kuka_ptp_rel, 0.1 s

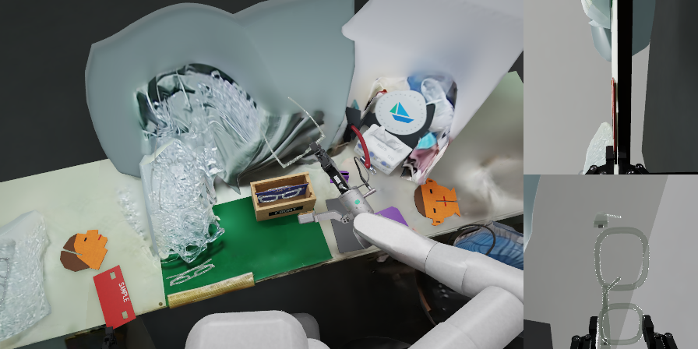R joints 79 61 -116 -100 -27 34 -44, 546 -181 301, 82 50 28, -47 31 83, 46. L joints 58 12 -17 -86 71 -13 57, 162 421 2, 99 13 1, 1 0 -100, 4. Camera 73 -12 1133, 44 -2 -90, -6 -100 -1

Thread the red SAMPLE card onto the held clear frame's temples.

R: GRIP(0.4)
L: PTP_REL {A1 -0.19, A2 0.05, A3 0.00, A4 0.26, A5 0.04, A6 -0.05, A7 0.33}
L: GRIP(17.3)
